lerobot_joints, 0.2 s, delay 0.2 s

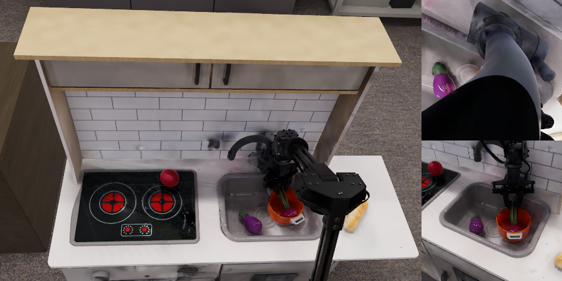R joints -2 22 12 -5 66 -26, 319 -25 10, -18 -8 -98, 42 -91 0, 23. Camera -193 257 858, 61 -12 -78, -9 -99 8
{"j1.pos": -2.5, "j2.pos": 22.4, "j3.pos": 12.1, "j4.pos": -4.6, "j5.pos": 66.0, "j6.pos": -25.5, "grip.pos": 42}

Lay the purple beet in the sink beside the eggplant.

{"j1.pos": -4.0, "j2.pos": 15.4, "j3.pos": 15.6, "j4.pos": -1.2, "j5.pos": 62.6, "j6.pos": -28.9, "grip.pos": 0}
